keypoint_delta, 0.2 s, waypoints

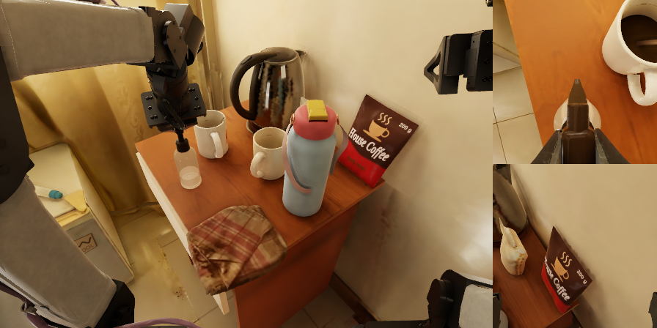R 302 194 384, -1 53 85, 100 -1 1, 90. L -149 344 474, -16 88 45, 94 0 33, 15. Camera 510, -2 69 72, 100 3 0

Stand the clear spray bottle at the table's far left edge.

R500500500 L493473510497498501506498505
